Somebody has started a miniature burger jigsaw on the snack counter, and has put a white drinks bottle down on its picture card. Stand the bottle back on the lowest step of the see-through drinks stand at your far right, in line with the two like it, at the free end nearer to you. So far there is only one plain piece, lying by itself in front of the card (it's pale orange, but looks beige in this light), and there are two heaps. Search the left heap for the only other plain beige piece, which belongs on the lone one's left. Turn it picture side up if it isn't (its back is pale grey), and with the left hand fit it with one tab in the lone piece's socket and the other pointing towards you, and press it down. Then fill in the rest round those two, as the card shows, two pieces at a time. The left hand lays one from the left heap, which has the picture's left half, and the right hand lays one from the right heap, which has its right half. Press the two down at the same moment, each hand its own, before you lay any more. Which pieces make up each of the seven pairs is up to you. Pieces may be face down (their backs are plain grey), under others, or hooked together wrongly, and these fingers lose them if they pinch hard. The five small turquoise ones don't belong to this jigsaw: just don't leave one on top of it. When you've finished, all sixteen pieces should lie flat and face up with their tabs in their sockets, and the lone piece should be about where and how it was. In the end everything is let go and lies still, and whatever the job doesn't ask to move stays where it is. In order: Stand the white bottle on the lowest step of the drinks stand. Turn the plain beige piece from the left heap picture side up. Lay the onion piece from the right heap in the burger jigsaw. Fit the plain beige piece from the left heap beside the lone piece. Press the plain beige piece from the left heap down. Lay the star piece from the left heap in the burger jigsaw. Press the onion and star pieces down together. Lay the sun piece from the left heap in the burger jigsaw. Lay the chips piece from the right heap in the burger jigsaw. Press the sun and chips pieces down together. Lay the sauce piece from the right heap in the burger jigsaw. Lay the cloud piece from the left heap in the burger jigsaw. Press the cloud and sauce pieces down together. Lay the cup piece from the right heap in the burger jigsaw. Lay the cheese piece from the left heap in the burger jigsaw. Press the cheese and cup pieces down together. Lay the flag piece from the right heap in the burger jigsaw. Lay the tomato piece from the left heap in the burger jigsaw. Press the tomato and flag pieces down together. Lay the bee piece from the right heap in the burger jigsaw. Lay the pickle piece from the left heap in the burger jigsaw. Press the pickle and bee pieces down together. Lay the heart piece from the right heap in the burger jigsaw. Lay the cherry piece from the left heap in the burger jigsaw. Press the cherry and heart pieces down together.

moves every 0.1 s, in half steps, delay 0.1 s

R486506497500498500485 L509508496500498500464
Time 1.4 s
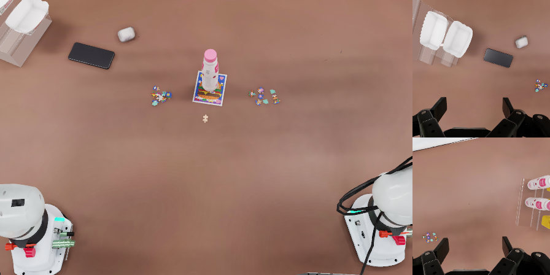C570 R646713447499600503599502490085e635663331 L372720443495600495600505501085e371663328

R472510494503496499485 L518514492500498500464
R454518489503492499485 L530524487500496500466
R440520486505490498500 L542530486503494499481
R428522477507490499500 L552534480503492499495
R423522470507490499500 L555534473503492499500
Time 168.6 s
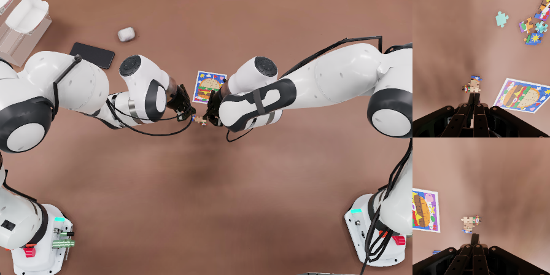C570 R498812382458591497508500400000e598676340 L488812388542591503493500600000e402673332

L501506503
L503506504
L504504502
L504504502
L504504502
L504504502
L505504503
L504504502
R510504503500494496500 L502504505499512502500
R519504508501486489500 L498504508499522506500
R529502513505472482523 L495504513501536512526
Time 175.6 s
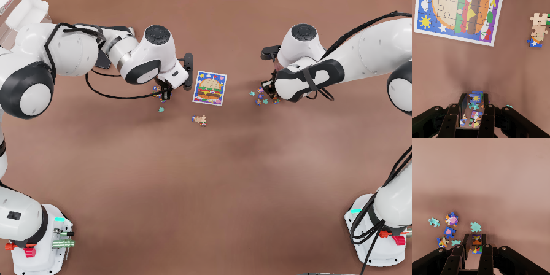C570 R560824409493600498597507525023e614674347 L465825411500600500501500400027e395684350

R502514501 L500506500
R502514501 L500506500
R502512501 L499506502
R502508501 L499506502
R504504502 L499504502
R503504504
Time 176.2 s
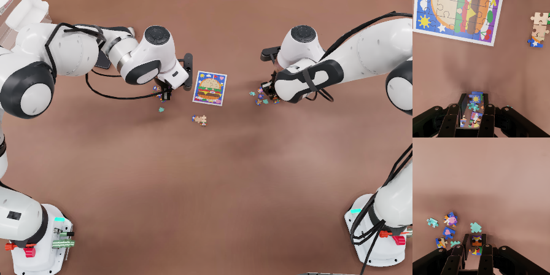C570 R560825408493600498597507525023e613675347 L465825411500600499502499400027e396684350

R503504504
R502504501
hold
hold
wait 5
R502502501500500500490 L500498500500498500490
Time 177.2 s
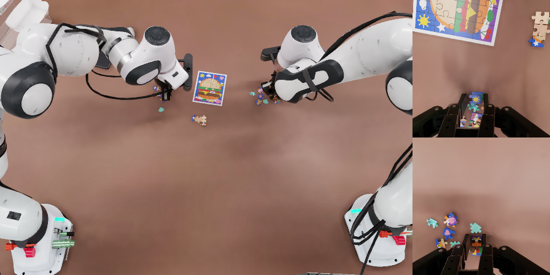C570 R560825408493600498597507525023e613675347 L465826411500600500501500400027e396685350

R502502501500500500490 L500498500500498500490
R502502501500500500491 L498498499500498500491
L497500496
L498502495
L498502495
L497500496
L496500495
R499496497 L497496496
R499492497 L496490498
R499486497 L496484498
R499480497 L496480498
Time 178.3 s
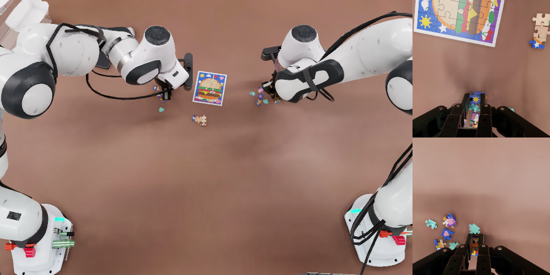C570 R561825409493600499597507525014e614675347 L465826411500600500502500400017e396685350

R499480497 L496480498
R499480497 L496480498
R499480497 L496480498
R499480497 L496482498
R499480497 L496484495
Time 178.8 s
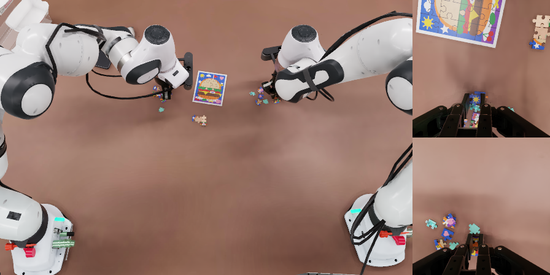C570 R561825409493600499597507525014e614675347 L466825411500600500503500400017e396684350

R499480497 L496488495
R500482496 L497494494
R500486496 L496500495
R500490496 L496502498
R502498496 L497504501
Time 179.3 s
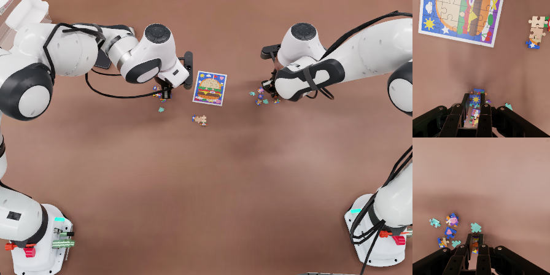C570 R560823409493600499596507525014e614674346 L465823411500600500502500400017e396683349

R503502495
R503504495
R503504495
R502504496
R501504498
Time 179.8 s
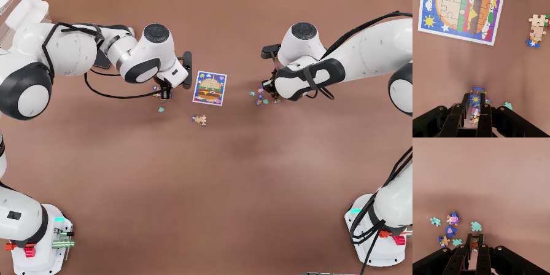C570 R560822409493600498597507525014e614673346 L465823411500600500503500400017e395683349

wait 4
R499504502
R499506502
R499510502
R499512502
R498514504
R498516504
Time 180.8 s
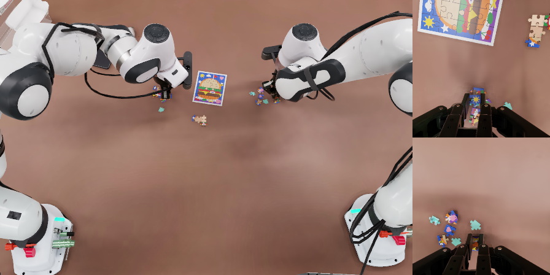C570 R561823408493600498597507525014e614673346 L465823411500600500502500400017e395683349

R497516505
R497514505
R497514505
R497514505
R497514505
R497512505
R499510506
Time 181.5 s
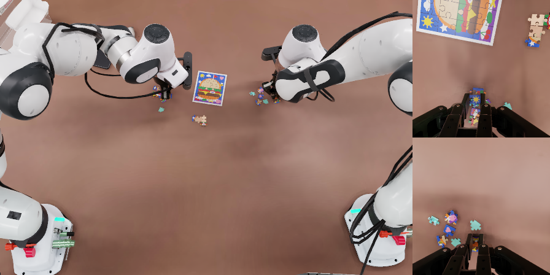C570 R561824408493600498597507525014e614674346 L465823410500600499502499400017e395683349

R499504506 L503500504
R499502506
R499502506
R499502506
R499502506
hold
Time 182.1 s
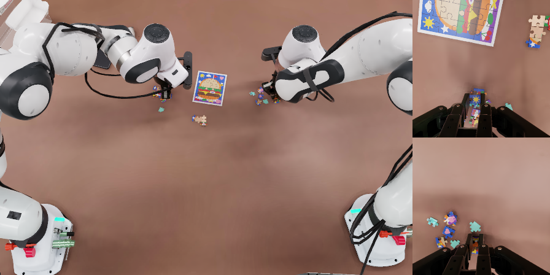C570 R561825408492600498597508525014e614674347 L465823411500600500502500400017e395683349

hold
hold
hold
hold
hold
